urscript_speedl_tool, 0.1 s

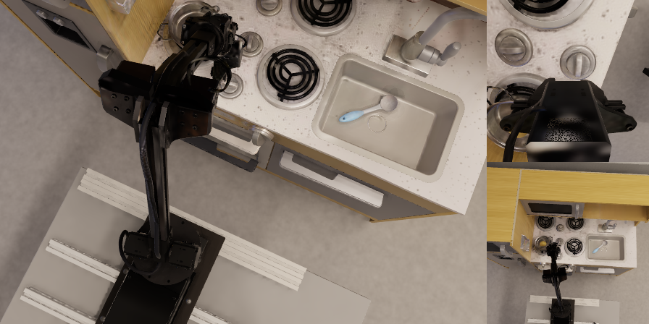R -38 771 308, 1 100 2, -20 3 -98, 31. Camera 832, 0 99 17, 100 0 0

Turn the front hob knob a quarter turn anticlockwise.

speedl(in_tool([0.015, 0.013, 0.022, 0.00, 0.00, 0.00]), a=5)
rq_move(117)
